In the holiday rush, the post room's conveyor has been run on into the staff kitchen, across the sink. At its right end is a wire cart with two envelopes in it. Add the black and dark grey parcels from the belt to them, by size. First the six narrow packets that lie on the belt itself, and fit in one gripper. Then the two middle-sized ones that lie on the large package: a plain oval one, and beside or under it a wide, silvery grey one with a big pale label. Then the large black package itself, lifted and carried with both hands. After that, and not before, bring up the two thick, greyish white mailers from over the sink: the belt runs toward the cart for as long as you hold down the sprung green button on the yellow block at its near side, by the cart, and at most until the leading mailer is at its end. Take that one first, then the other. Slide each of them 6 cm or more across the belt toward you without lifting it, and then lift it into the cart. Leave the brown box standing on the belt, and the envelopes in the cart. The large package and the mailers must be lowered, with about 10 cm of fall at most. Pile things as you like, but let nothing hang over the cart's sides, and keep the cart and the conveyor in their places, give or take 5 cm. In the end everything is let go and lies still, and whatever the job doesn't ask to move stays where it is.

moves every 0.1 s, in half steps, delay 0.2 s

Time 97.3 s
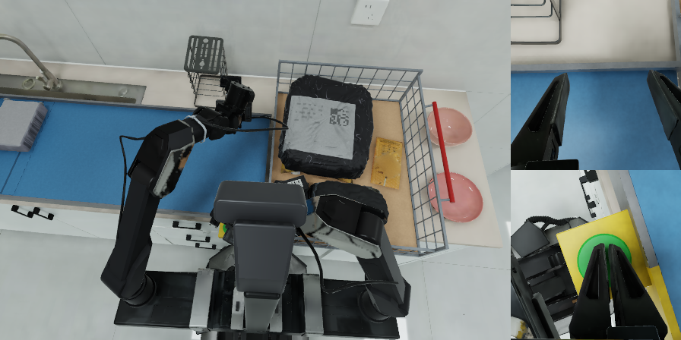C566 R481719303447581525543499591000 L487695392506566575600499492059

R538562475490496477500
R538562475490496477500
R538562475490496477500
R538562475490496477500
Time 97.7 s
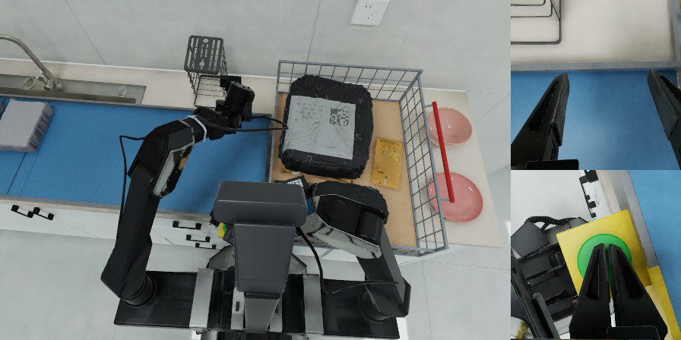C566 R481719303447581525543499591000 L487695392506566575600499492059

R538562475490496477500
R538562475490498477500
R538562475490498477500
R538562473490496477500
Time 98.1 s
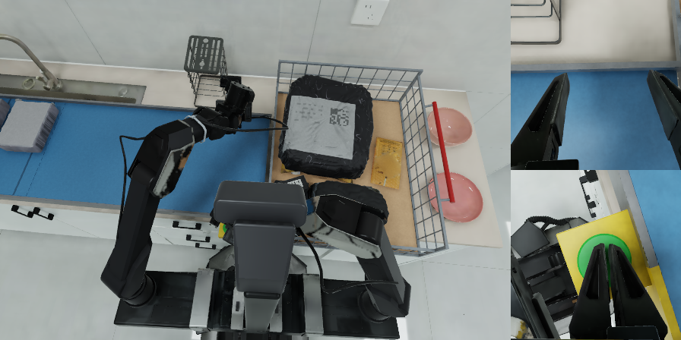C566 R481719303447581525543499591000 L487695392506566575600499492059

R538562473490496477500
R538562473490496477500
R538562473490496477500
R538562473490496477500
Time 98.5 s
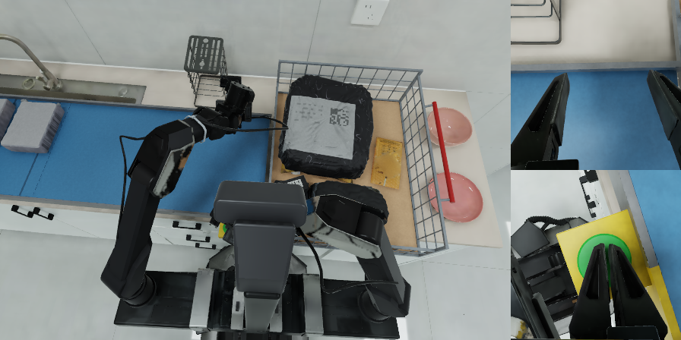C566 R481719303447581525543499591000 L487695392506566575600499492059

R538562475490496477500
R538562475490496477500
R538562475490496477500
R538562475490496477500
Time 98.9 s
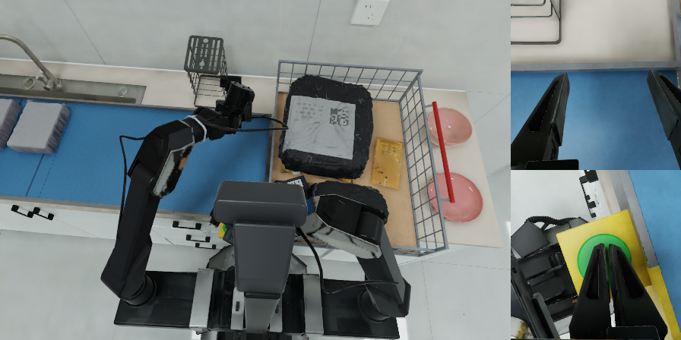C566 R481719303447581525543499591000 L487695392506566575600499492059

R538562475490496477500
R538562475490496477500
R538562475490496477500
R538562475490496477500
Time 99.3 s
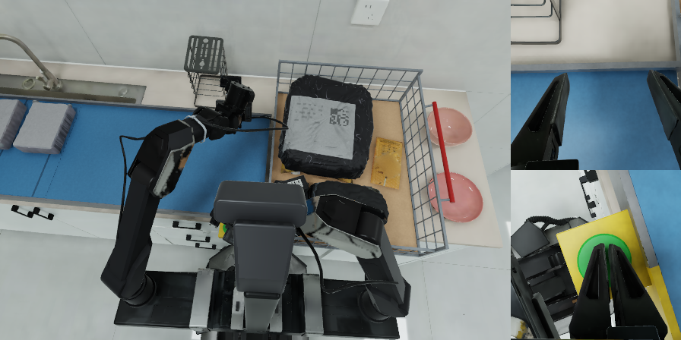C566 R481719303447581525543499591000 L487695392506566575600499492059

R538562475490496477500
R538562475490496477500
R538562475490498477500
R538562475490498477500
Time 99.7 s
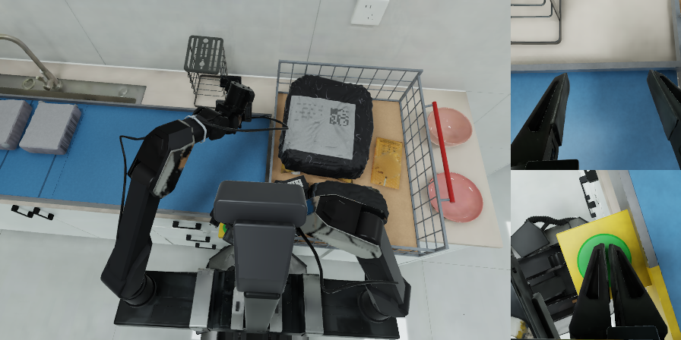C566 R481719303447581525543499591000 L487695392506566575600499492059

R538562473490496477500
R538562473490496477500
R538562475490496477500
R538562473490496477500
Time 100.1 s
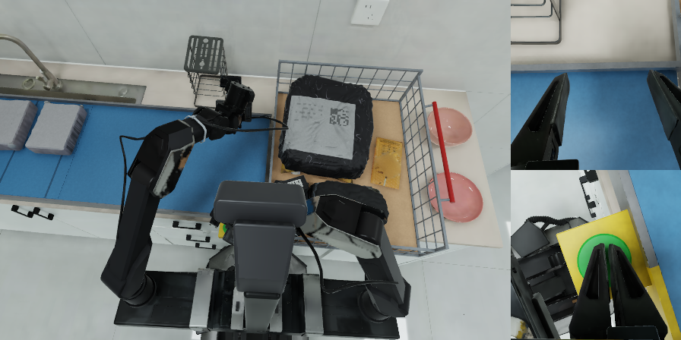C566 R481719303447581525543499591000 L487695392506566575600499492059

R538562475490496477500
R538562475490496477500
R538562475490496477500
R538562475490496477500
R538562475490496477500
R538562475490496477500
R538562475490496477500
R538562475490496477500
R538562475490496477500
R538562475490496477500
R538562475490496477500
R538562475490498477500
R538562475490498477500
R538562473490496477500
R538562473490496477500
R538562473490496477500
R538562473490496477500
R538562473490496477500
R538562475490496477500
R538562475490496477500
R538562475490496477500
R538562475490496477500
R538562475490496477500
R538562475490496477500
R538562475490496477500
R538562475490496477500
R538562475490496477500
R538562475490496477500
R538562475490498477500
R538562475490498477500
R538562473490496477500
R536562473490496477500
R538562475490496477500
R538562473490496477500
R538562475490496477500
R538562475490496477500
R538562475490496477500
R538562475490496477500
R538562475490496477500
R538562475490496477500
R538562475490496477500
R538562475490496477500
R538562475490496477500
R538562475490496477500
R538562475490496477500
R538562475490498477500
R538562475490498477500
R538562473490496477500
R538562473490496477500
R538562475490496477500
R538562473490496477500
R538562475490496477500
R538562475490496477500
R538562475490496477500
R538562475490496477500
R538562475490496477500
R538562475490496477500
R538562475490496477500
R538562475490496477500
R538562475490496477500
R538562475490496477500
R538562475490496477500
R538562475490498477500
R538562475490498477500
R538562473490496477500
R538562473490496477500
R538562475490496477500
R538562475490496477500
R538562475490496477500
R538562475490496477500
R538562475490496477500
R538562475490496477500
R538562475490496477500
R538562475490496477500
R538562475490496477500
R538562475490496477500
R538562475490496477500
R538562475490498477500
R538562475488498477500
R538562473490496477500
R538562475490496477500
R538562475490496477500
R538562475490496477500
R538562475490496477500
R538562475490496477500
R538562475490496477500
R538562475490496477500
R538562475490496477500
R538562475490496477500
R538562475490496477500
R538562475490496477500
R538562475490498477500
R538562475490498477500
R538562473490496477500
R538562473490496477500
R538562475490496477500
R538562473490496477500
R538562475490496477500
R538562475490496477500
R538562475490496477500
R538562475490496477500
R538562475490496477500
R538562475490496477500
R538562475490496477500
R538562475490496477500
R538562475490496477500
R538562475490496477500
R538562475490496477500
R538562475490498477500
R538562475490498477500
R538562473490496477500
R538562473490496477500
R538562473490496477500
R538562473490496477500
R538562475490496477500
R538562475490496477500
R538562475490496477500
R538562475490496477500
R538562475490496477500
R544546471490496477500 L504516506494502500500
R550528468490496477500 L507530514486502501500
R558498466492492477500 L507546517484502501500
R556466466494490480500 L503552518486500501500
R547434486505482486540 L499546510492500501500
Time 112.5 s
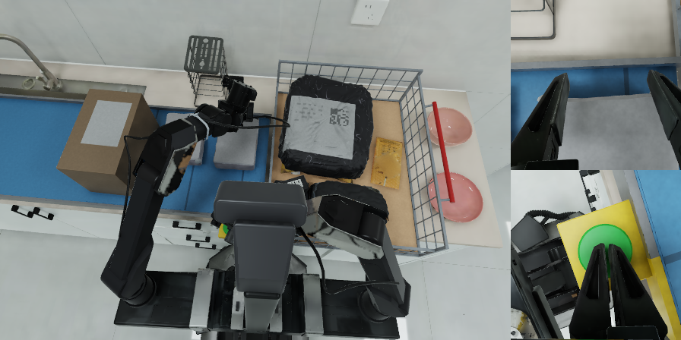C566 R484719301451584523542499591000 L489699393507570571600500490059

R529404508514474495540 L498538502
R531404540516476499540 L494538478494500502500
R543422559514480497540 L493542454486502507500
R556446580510490495528 L493528434485502507500
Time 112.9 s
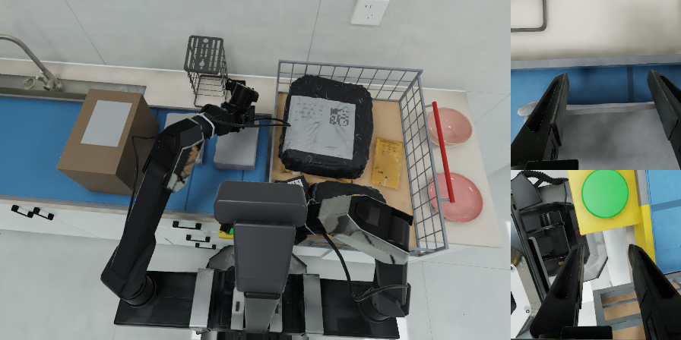C566 R493709299458589519526492596037 L489707394507574567600499490059

R563458589510494497514 L492526416483504507500
R565468593510496495500 L491526408483504507500
R565470591510496495500 L489528407481504507500
R554470580510496497500 L489528407481504507500
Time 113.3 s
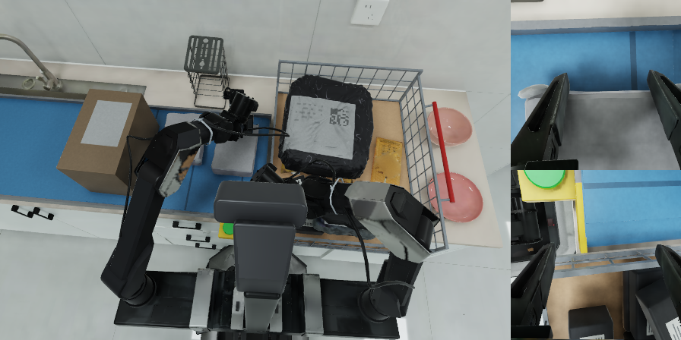C566 R504699313460589521515483597072 L488708385506577564600499491059

R547472571510496497500 L487530405481504507500
R534478552508496497500 L487530411481504507500
R527484540 L488530417483504509500
R510496521 L489524439486504507500
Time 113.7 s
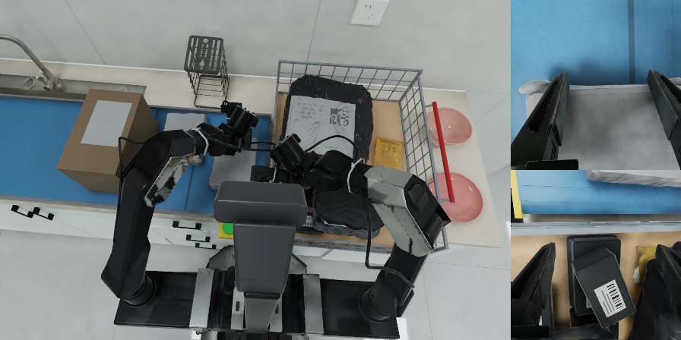C566 R514695328462589525509476597072 L487707371506580560600499491059

R499506512 L493520456490504505500
R490514505 L495488482494502502460
R488514503 L496458496498502502460
R488514503 L488438495498518498460
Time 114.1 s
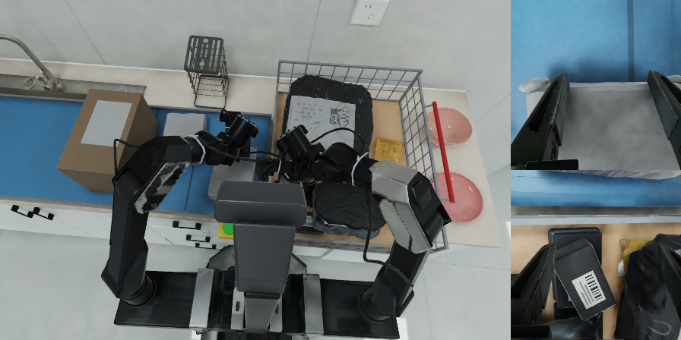C566 R516694332462589527510475596072 L486707364506582557600499491053

R490514503 L479430490498534494474
R486520505 L458450481499544492488
R482524503 L448480472500550494500
R480526504 L435506461498552496500
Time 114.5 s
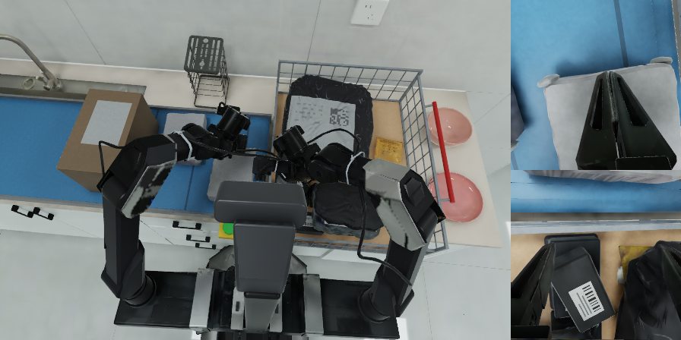C566 R514696333462588527510475596072 L485697361518583553596497472000

R480526504 L430512455500552496500
R480524504 L424514452504550496500
R480524504 L426512449508550493500
R484518503 L430520449509548489500
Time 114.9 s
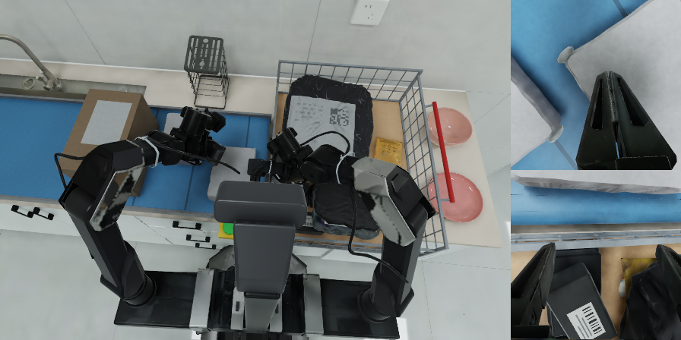C566 R511701334462589526509475596072 L474697353541582540576494435000

R490514503 L434524451509548487500
R492510503 L445530458511542487500
R492510503 L455530467513536487500
R490510501 L474530478509524489500
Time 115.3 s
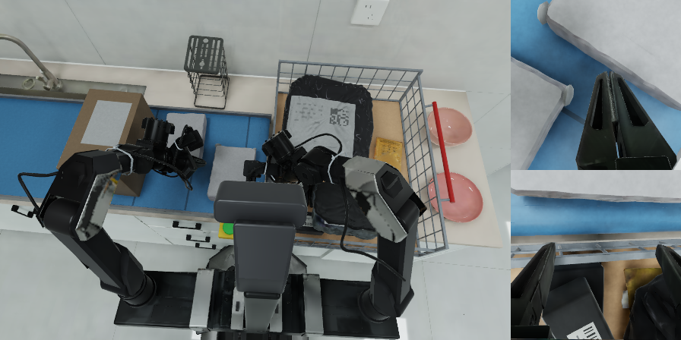C566 R509704335462589526509475597072 L463700344561574527544496411000

R490510501 L487532487506514494500
R494506500 L495522492504508496500
L496510496
hold
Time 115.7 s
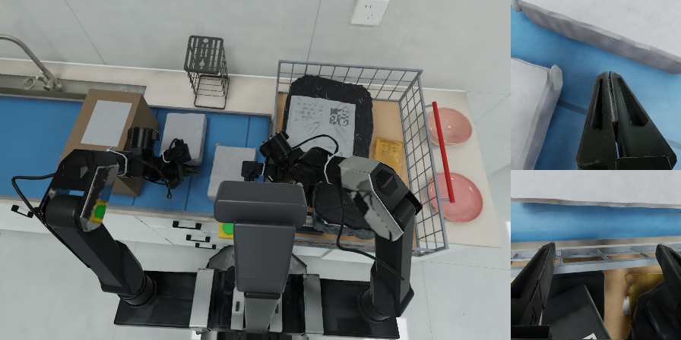C566 R507706335462589526509476597072 L459705340570568521528501404000

hold
hold
R494514506 L508514505
R489528513 L517528513
R483542517500502498500 L529538514
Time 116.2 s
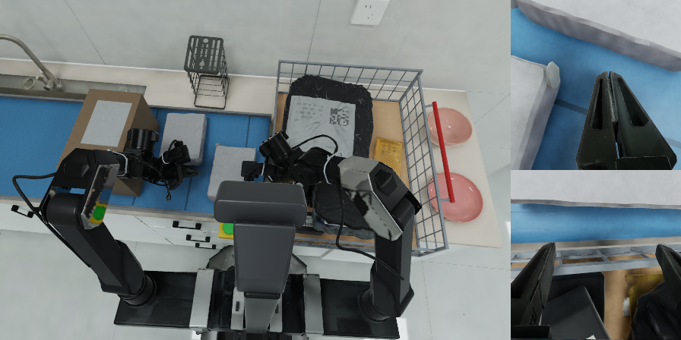C566 R507706336462589526509475596072 L459705340571567521528501404000

R477546520 L537540513496502502500
R465526517502500502500 L542524505498506500500
R457506511502498506500 L546508497500506496500
R462494505503498508500 L534498493500504496500
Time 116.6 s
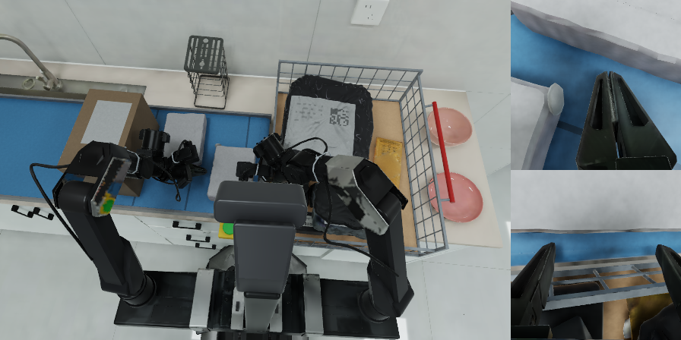C566 R503713339462589527510475596072 L464712343571568520527500404000

R470488500503496508500 L521494492502506496500
R466482499503496512500 L523488490502508494500
R460476499505494514500 L527486490501510492500
R462464501505494514500 L525474490501510492500
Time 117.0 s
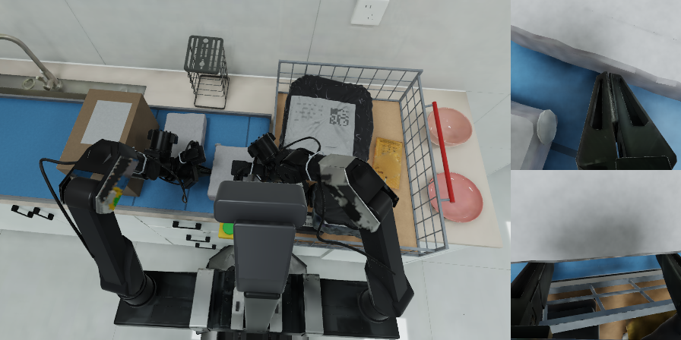C566 R500714340462588528510474596072 L467713343571568520527500404000

R464450501505494514500 L525464488501510492500
R464440501505496516500 L525448490503508492500
R464430505507496515500 L526438494505508492500
R466434505507496515500 L526444494505510492500
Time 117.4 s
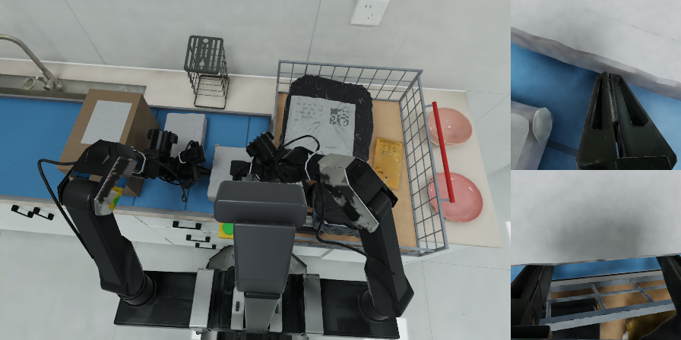C566 R500712339463589526509476596072 L467711342570569518527498404000

R466444505507496515500 L526454496505510490500
R466458503507496515500 L526468494503508490500
R466464503507496515500 L526476494503508490500
R466468503507496514500 L525478492503508492500
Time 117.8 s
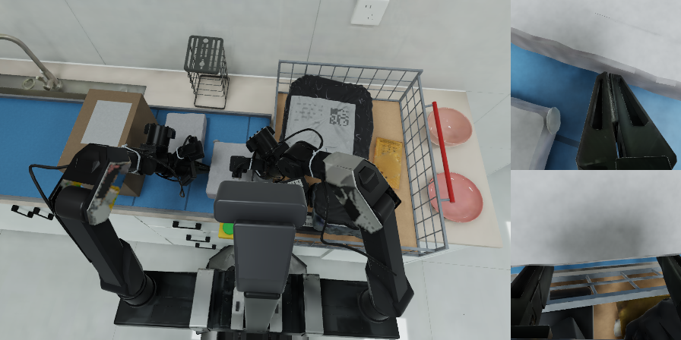C566 R500707340463589526510475596072 L467705342570569519527499404000

R464468503507496514500 L525480492503508492500
R464468503507496515500 L524480494503508492500
R464470503507496515500 L524482494503510492500
R464470503507496515500 L523482492503510492500
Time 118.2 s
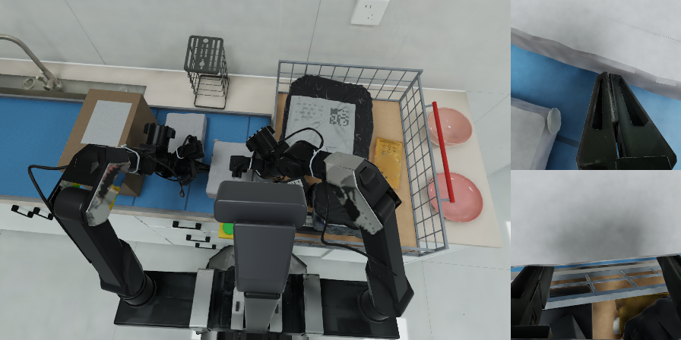C566 R500706340463589527510475596072 L467705342570568519527499404000

R464470503507496515500 L524482494503508492500
R464470503505496516500 L524482494503508492500
R474458506505494516500 L536470497503508490500
R483446509505494516500 L550456500503510490500
R506424520507496519500 L571432511507510487500
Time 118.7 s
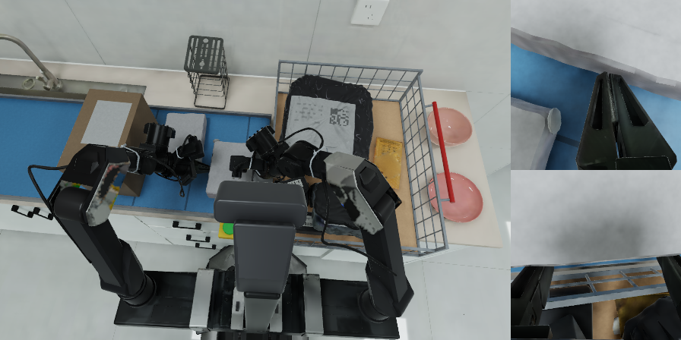C566 R500706340463589526510475596072 L467705342570569519527498404000

R520406529508498521500 L586412520511508485500
R536394531510506525500 L602400528514506477500
R545390533512510529500 L613396532516502471500
R553396532512512531500 L623406531515502465500
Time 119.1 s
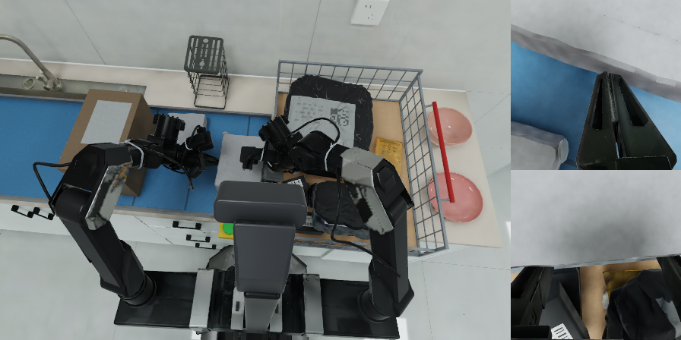C566 R509698343462589526512477596072 L476696346572567520529498404000

R557400532513514533500 L629414528515502463500
R563412531514514531500 L634434524511504465500
R567420531516512529500 L640446519510504469500
R573432537516506525500 L644460515506506475500
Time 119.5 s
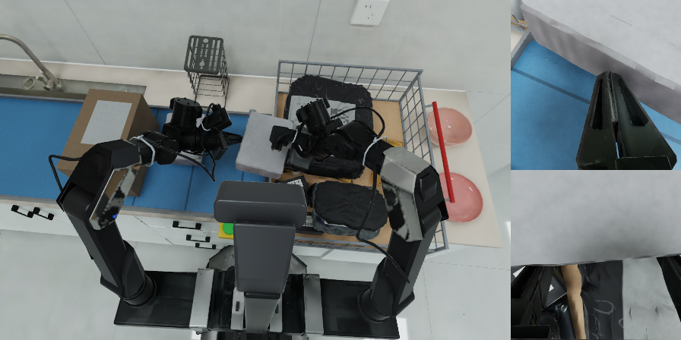C566 R528684348458584535530477593072 L497679357582547533537501407000

R577440540516500521500 L645472509503510482500
R582452544513498517500 L649482505501514490500
R584460546513494513500 L648486501502514494500
R580470546513494511500 L646496497500514494500
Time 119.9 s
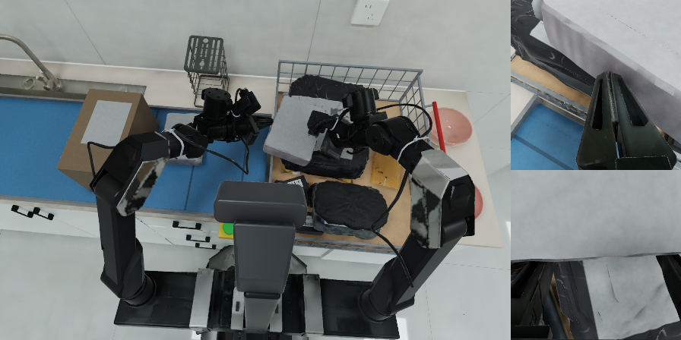C566 R545680353455580539537477590072 L515674365585538537540500409000

R574482545509494509500 L644508495498514494500
R547504535509492509500 L615528485498514496500
R520522525509492509500 L588544473500514496500
R491524513507492510500 L561544463498514496500
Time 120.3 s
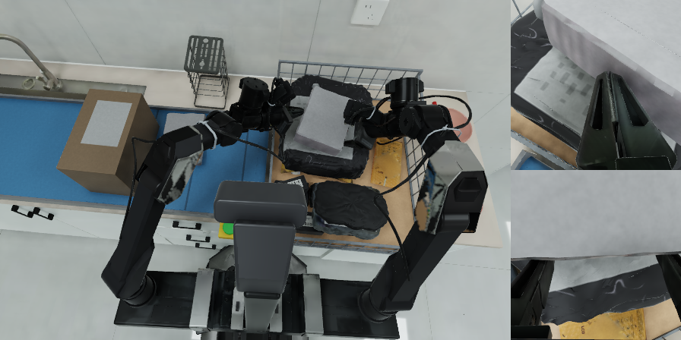C566 R566679360454579541538476589072 L536674372585537538540500408000

R479518508509490509500 L549544456496514498500
R472500504509490509500 L541526453496514498500
R472490502507490510500 L538518451496514498500
R480490502504492506500 L527516466496510500500
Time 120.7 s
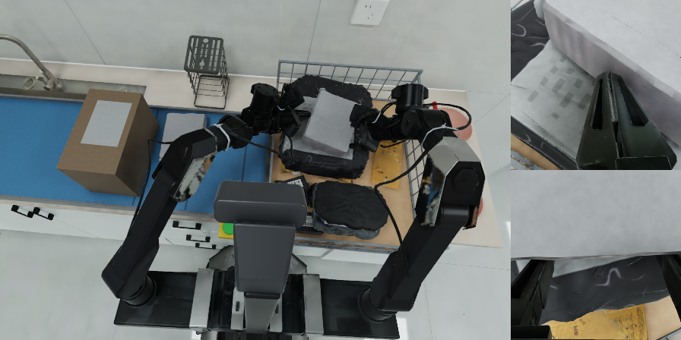C566 R570687362454579541539476589072 L540682375585537538541501409000

R488492499502496504500 L515516481496504502500
R506494494502498502500 L498514494498502502500
R521496488 L481514507498500502500
R519496493 L484510505
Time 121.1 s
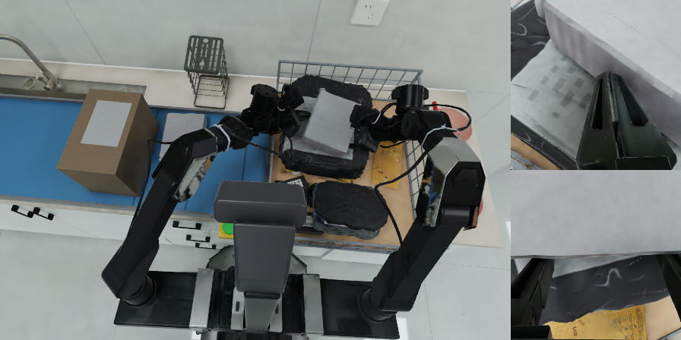C566 R570687362454579541538476589072 L540683375585537539541501409000

R512496495 L492500505
R502496498 L498496500
R502496498 L500494498
R502496498 L500496498
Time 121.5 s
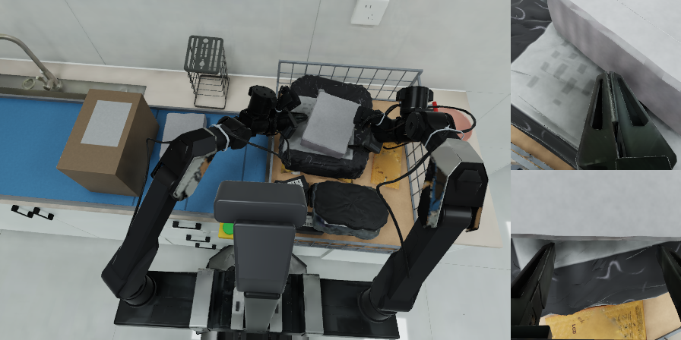C566 R572687361453578541537475589072 L538686375584539537541499409000

L500496498
hold
hold
hold
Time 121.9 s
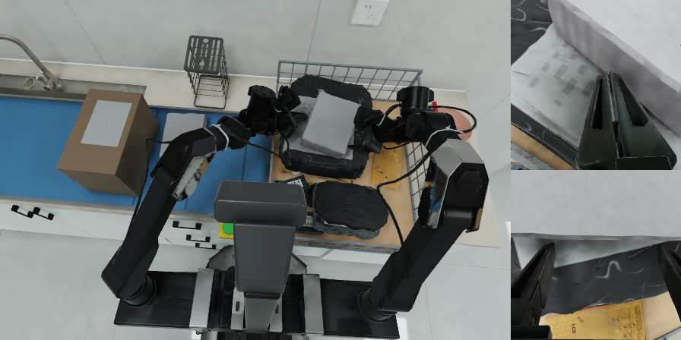C566 R572686361453578542537475589072 L538685375584538538541499409000

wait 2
R508482493 L483486493
R513464487 L467474488498498500500
R508434473500498500500 L433454487494488504500
R497414460500496500500 L407446489488478507500
R452426449498488502500 L398462502481464509540
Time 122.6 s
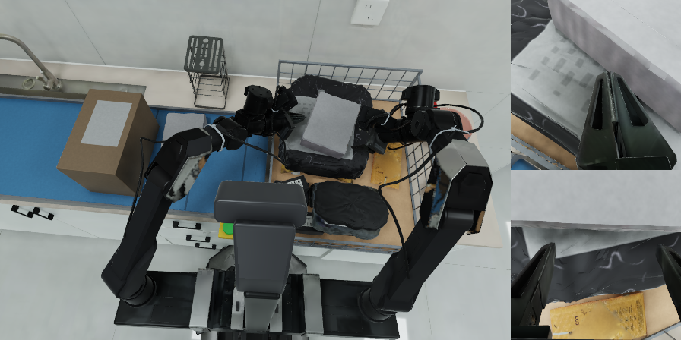C566 R573683358452578540537477590072 L534682373584540538542499409000

R412446445494480502500 L399482514477454512540
R381476441490474505500 L405502519477450514540
R378490449490474505500 L407512521477450514524
R374508453490472505500 L405510523479450512510
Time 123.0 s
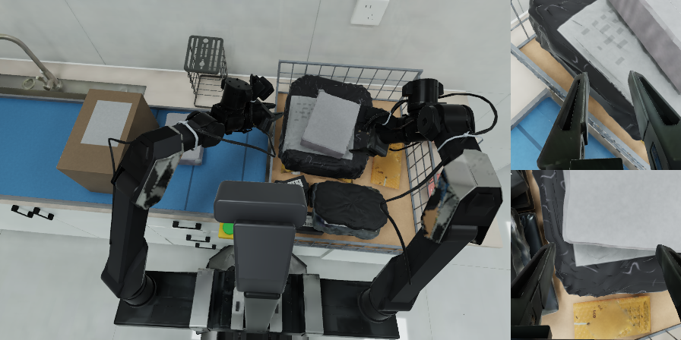C566 R563670348448579533529480594072 L515675374569550553565491424037

R372518458490472505500 L400508528481448509500
R375536467488476501500 L396508528483446507500
R376550475488478497500 L394508530485446507500
R381566485490484497500 L390510528489446509500
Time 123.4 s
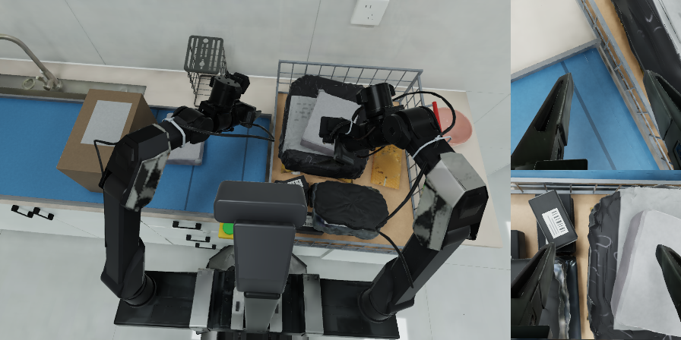C566 R536672339440579516511488599072 L493679379538566565591487460053

R383576491490488497500 L388514529491446509500
R406580497488494497500 L388516525490446507500
R420582502486500497500 L390518524490444507500
R446564504490502497500 L391520522493444509500
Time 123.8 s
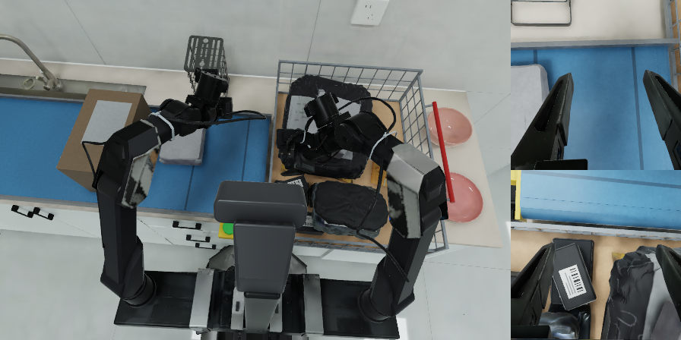C566 R517682338440580507504493600072 L474682384512572568599490493053

R464546501492500499500 L397524522493444509500
R482524501 L399526520494444506500
R490508501 L401524522496444506500
R494502498 L411534517498450506500
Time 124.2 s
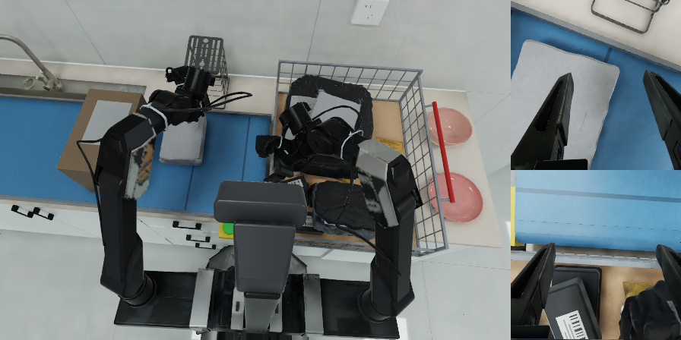C566 R508693338441581503504500600072 L452685387481575563594495534053

R494502498 L423544516500454506500
R494502498 L445546510498468506500
R494502498 L463540509498480504500
R496502498 L482522503500490502500
